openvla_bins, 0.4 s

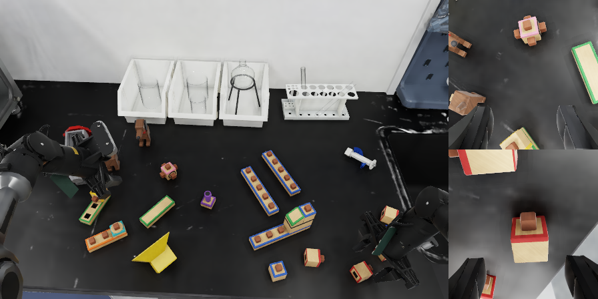R 320 247 715, -27 68 68, 35 73 -59, 55. L -266 45 760, 33 18 93, 50 80 -33, 47. Camera 766, 0 -65 -76

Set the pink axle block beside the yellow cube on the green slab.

128 128 128 128 128 128 144 152 112 153 136 151 106 118
